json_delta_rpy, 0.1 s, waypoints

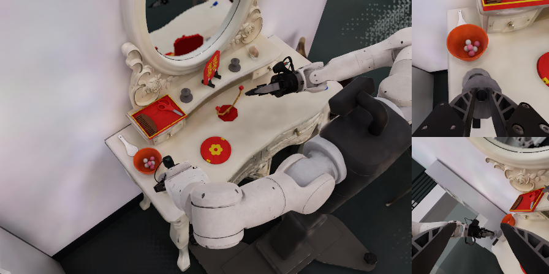R 358 6 410, 32 94 9, 59 -12 -80, 74. L 357 385 228, 49 -10 -87, -18 -98 1, 16. Camera -124 614 1357, 41 -33 -85, -63 -77 0

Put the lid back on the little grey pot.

{"right": {"position": {"x": 0.4, "y": -0.3, "z": 0.1}, "rotation": {"roll": 0.2, "pitch": 0.0, "yaw": 0.0}, "grip": 0.91}, "left": {"position": {"x": 0.2, "y": 5.0, "z": 0.9}, "rotation": {"roll": 0.3, "pitch": -0.3, "yaw": -0.1}, "grip": 0.00}}
